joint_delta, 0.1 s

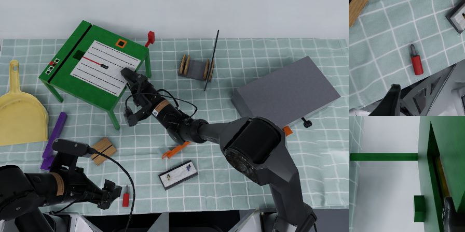R joints 47 124 -63 5 -58 -94, 398 110 159, 73 68 0, 0 1 100, 19. L joints -51 45 -40 -7 66 -34, 91 154 202, 16 -38 -91, -30 -90 32, 99. Camera 0 2 847, 37 -3 -93, -1 -100 3

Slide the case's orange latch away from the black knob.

R500499501500497501499 L500500500500500500501
